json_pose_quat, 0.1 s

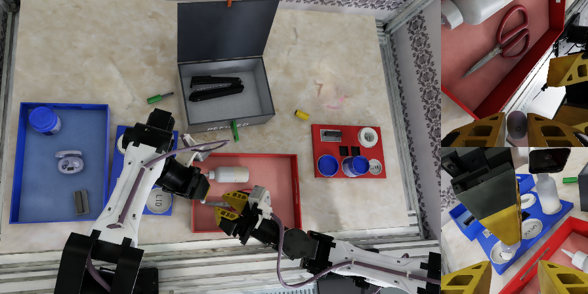R 176 58 132, 55 80 -24, 70 -60 -39, 34. L 203 105 120, -38 -69 -62, -24 -58 78, 14. Camera 153 202 860, 20 -19 -96, -5 -98 19
{"right": {"position": [0.176, 0.058, 0.132], "rotation": [0.393, -0.758, -0.213, -0.475], "gripper": 0.034}, "left": {"position": [0.203, 0.105, 0.120], "rotation": [0.417, 0.879, -0.195, -0.123], "gripper": 0.014}}

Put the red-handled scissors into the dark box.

{"right": {"position": [0.175, 0.059, 0.130], "rotation": [0.393, -0.760, -0.215, -0.471], "gripper": 0.035}, "left": {"gripper": 0.000}}
